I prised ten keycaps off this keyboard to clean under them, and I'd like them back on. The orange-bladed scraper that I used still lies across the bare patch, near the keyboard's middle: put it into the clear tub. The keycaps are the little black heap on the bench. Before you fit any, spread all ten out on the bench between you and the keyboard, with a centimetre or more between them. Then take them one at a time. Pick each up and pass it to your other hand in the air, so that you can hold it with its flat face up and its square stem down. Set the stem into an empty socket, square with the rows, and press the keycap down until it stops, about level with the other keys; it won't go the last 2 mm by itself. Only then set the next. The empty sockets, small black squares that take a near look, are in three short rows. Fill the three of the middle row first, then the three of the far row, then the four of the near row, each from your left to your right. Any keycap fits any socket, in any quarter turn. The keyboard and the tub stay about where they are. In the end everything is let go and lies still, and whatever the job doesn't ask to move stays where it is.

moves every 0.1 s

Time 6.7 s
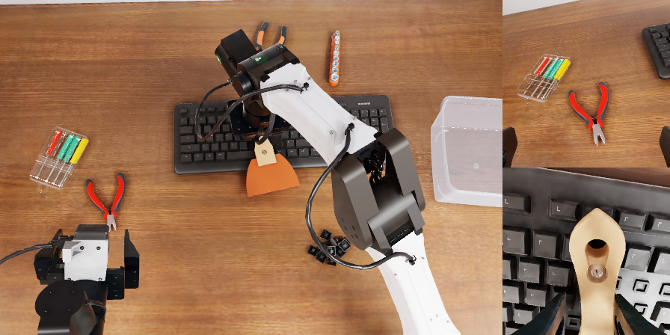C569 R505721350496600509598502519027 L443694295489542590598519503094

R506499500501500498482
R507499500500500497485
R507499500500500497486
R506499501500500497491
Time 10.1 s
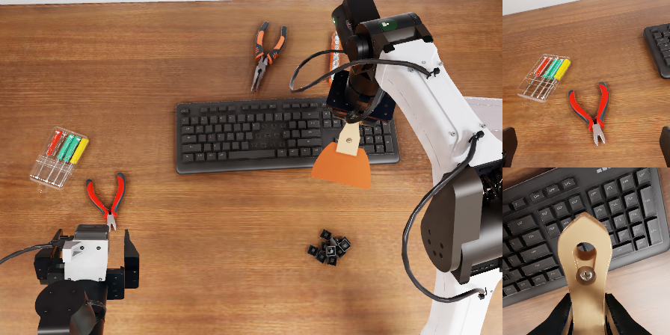C569 R547697346506600508595497469021 L443694295489542590598519503094

R526481495501517505490
R527484495501518505490
R522486496501516505490
R522489496501516505490
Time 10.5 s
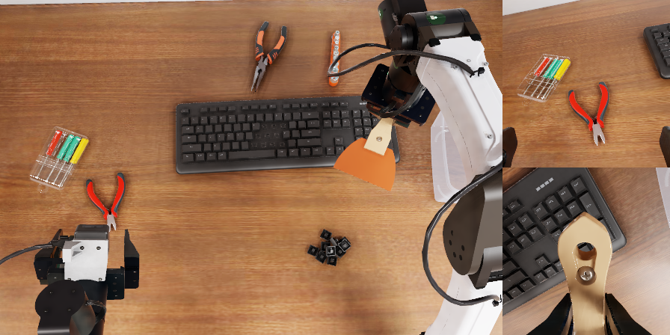C569 R563693344507600505586497449021 L443694295489542590598519503094

R523490496502517505490
R518491497502515505490
R520491497502516505490
R522493497502517505490
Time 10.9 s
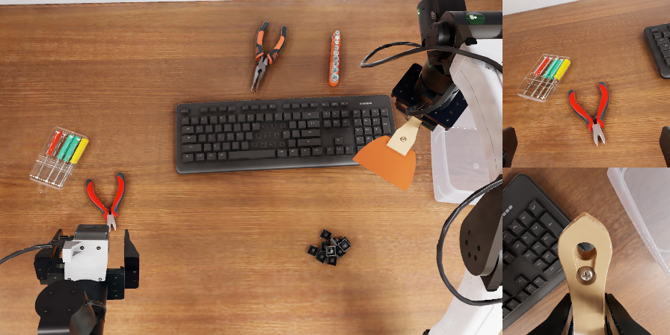C569 R573692342507600504577497437021 L443694295489542590598519503094

R518493498502516505490
R521493498503517505490
R522493499503517505490
R518493499503515505490
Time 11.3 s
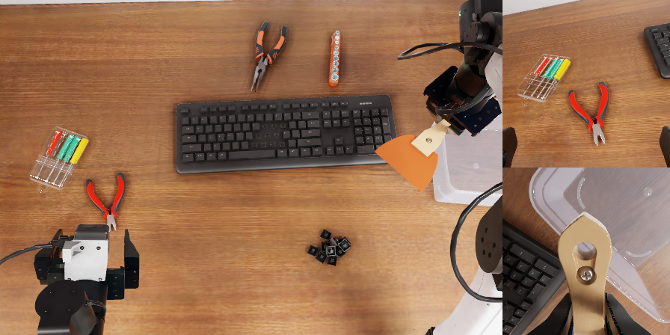C569 R585692340508600502564496423021 L443694295489542590598519503094

R520493500503516505490
R522493501503517505490
R518493503504515505490
R521493505504517504490
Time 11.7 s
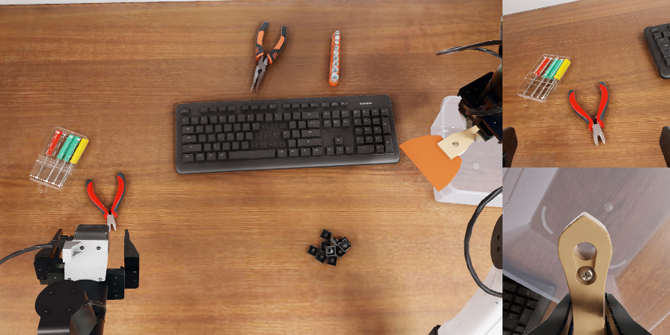C569 R597692337508600499548495413021 L443694295489542590598519503094

R523493507505517504490
R520493509505516504490
R524497509504516504490
R526500510503517505490
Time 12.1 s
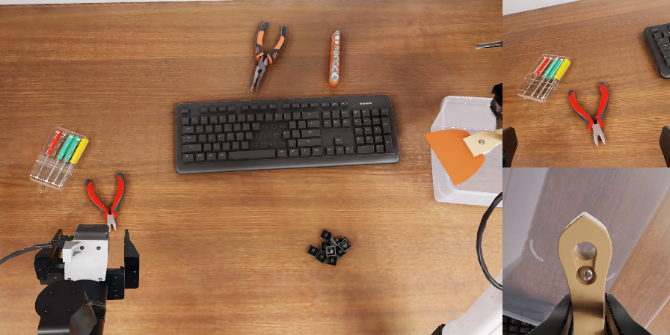C569 R609690334508600499530497405021 L443694295489542590598519503094

R521502510502515505490
R523502510503517505490
R525501511503518504490
R522501512504516504490
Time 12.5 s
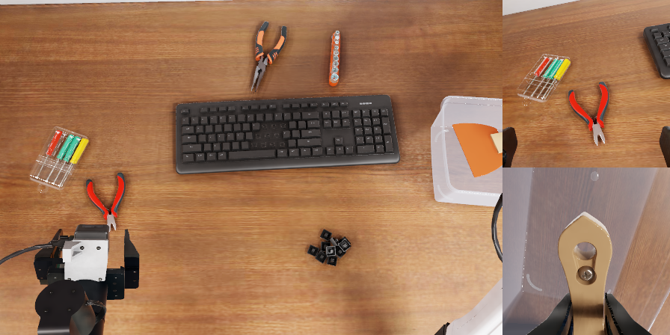C569 R621690332507600497512496401021 L443694295489542590598519503094

R525506511504518504490
R526509510503520504490
R521522511503516504490
R514535512503510504490
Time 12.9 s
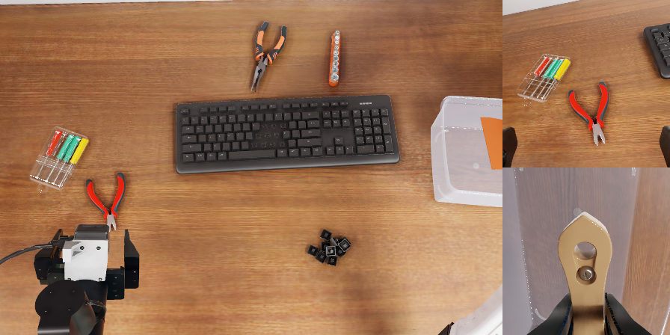C569 R632693331507600496493497400021 L443694295489542590598519503094

R503531513503505504490
R494538510501502505490
R491544511502501505490
R490540509501500505490
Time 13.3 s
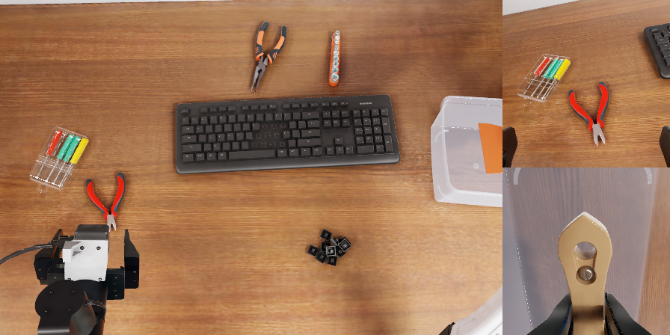C569 R635704331507600497491498400021 L443694295489542590598519503094

R489539508501500505490
R490537510502500505490
R490537509501500505490
R489530508501500505490
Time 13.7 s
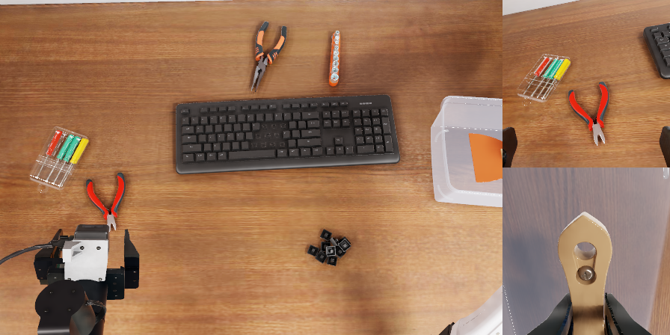C569 R634713331507600497491497400021 L443694295489542590598519503094

R490527509501500505490
R490524510502500505490
R491524510502500505490
R490521509501500505490
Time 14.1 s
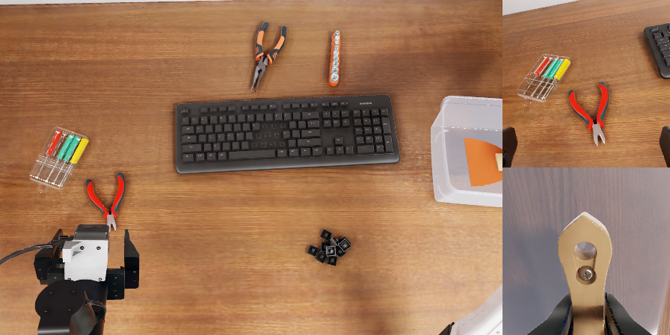C569 R634717331507600496491497400021 L443694295489542590598519503094

R490520509502500505490
R490519510502500505490
R490519510502500505490
R490520510502500505490
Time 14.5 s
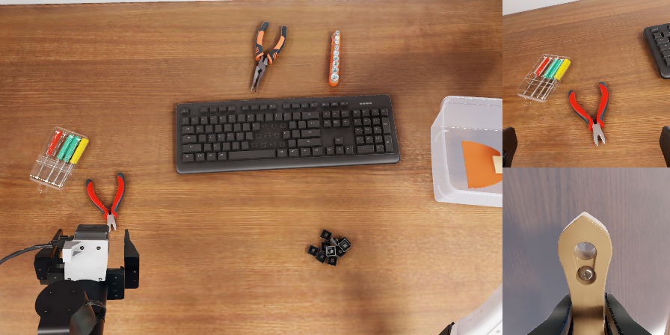C569 R634720331507600497490497400021 L443694295489542590598519503094

R490519509502500505490
R490516509502500505490
R490513509502500505490
R490511510502500505490
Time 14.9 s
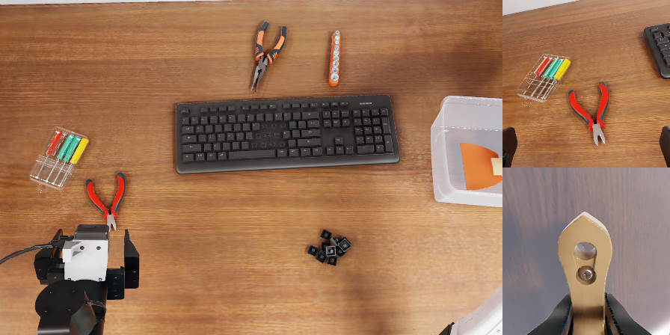C569 R634722331507600496490497401021 L443694295489542590598519503094

R490511510502500505490
R490511510502500505490
R491509510502500504490
R494503509
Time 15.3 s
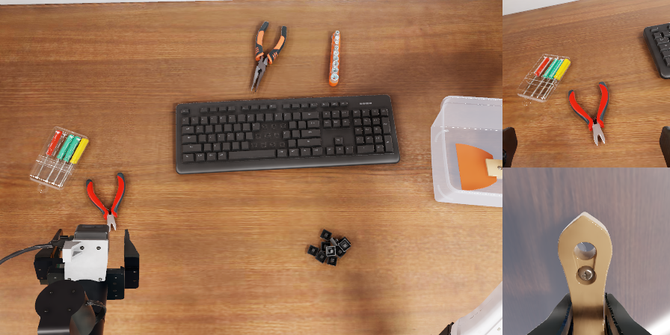C569 R633725331503600496490497401021 L443694295489542590598519503094

R497498507
R499498506
R499498506
R499498505
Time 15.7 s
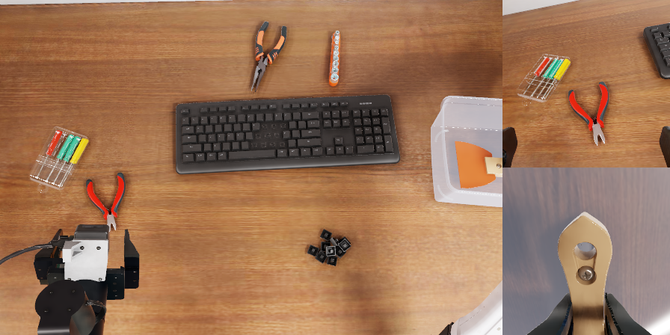C569 R632725332502600498489498401021 L443694295489542590598519503094

R500498503
R501499501
R502499500
R502499500
R502499500
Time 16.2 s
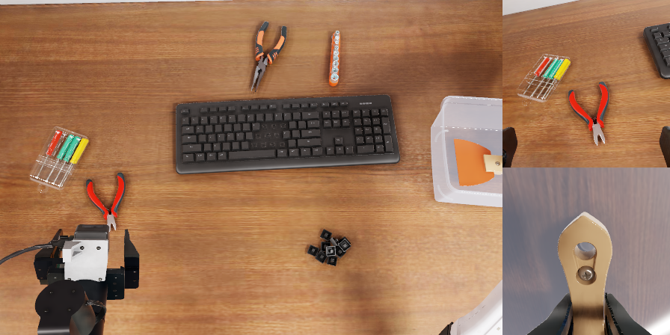C569 R632725333502600498490499401021 L443694295489542590598519503094

hold
R501500498
R501501498
R501501498
R501501498
R501501498
R501500498499500499514
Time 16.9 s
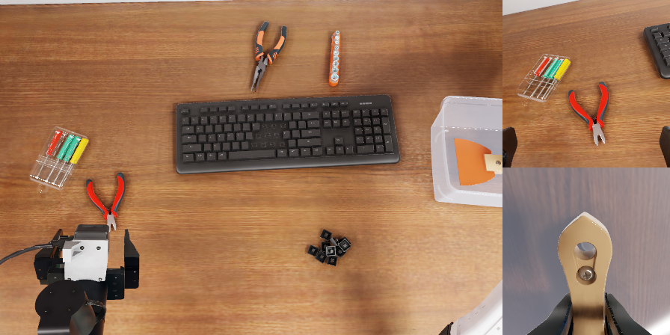C569 R632724334502600499490499401021 L443694295489542590598519503094

R500501498499500500514
R500501499500500500510
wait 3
R503489505503500498500
R507478511506500496500
R507467511506500496500
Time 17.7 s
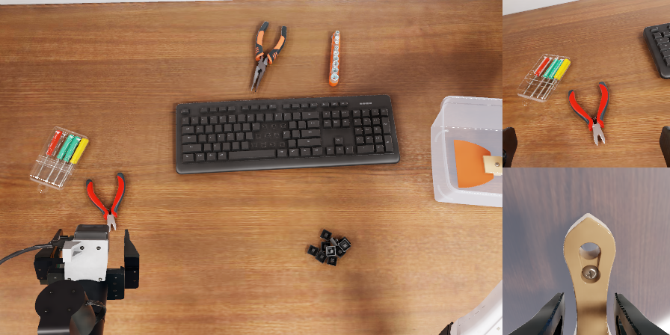C569 R632724334503600499490499401033 L443694295489542590598519503094

R507455510506500496500
R502442504504500494500
R499433498502500491500
R494426495501500488500
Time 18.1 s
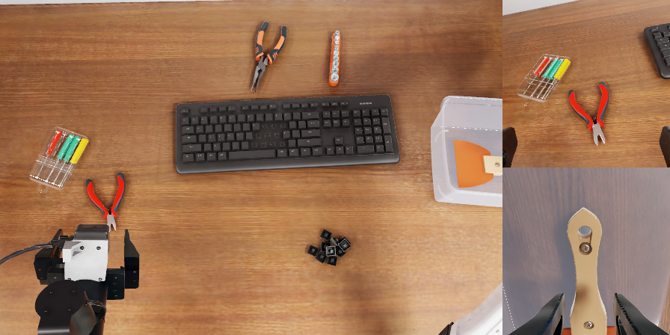C569 R632712333506600496490497401033 L443694295489542590598519503094

R491424493501500486500
R483439490502494489491
R477455488502487492491
R468473483500481497484
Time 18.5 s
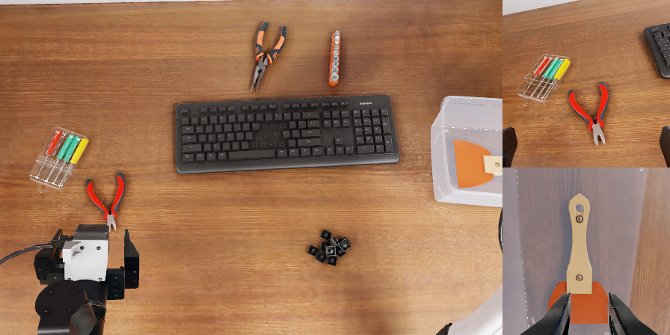C569 R626696330515599498498498400022 L443694295489542590598519503094

R461486479498476501488
R457492478497473502494
R457491481499472503500
R456490484501471503500
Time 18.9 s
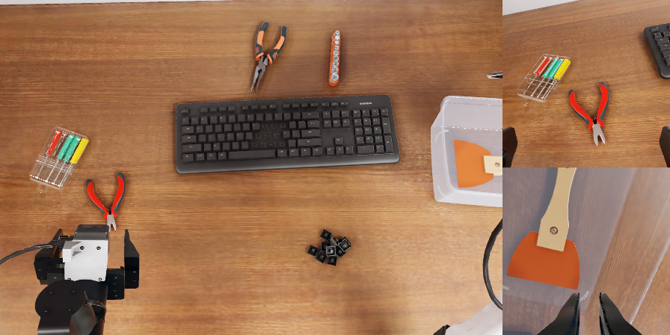C569 R613695323514599496523493403014 L443694295489542590598519503094

R456490484501471504500
R455491483501471505500
R455492483501472505500
R455493482500472505500
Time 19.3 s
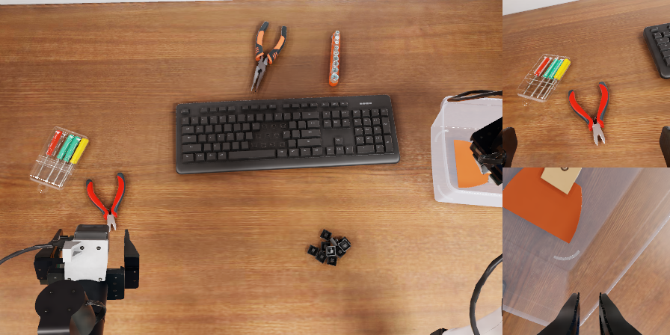C569 R599694318511599498550493414014 L443694295489542590598519503094

R455494482500472505500
R454495481500472506500
R454495480500472506500
R454496479499472506500
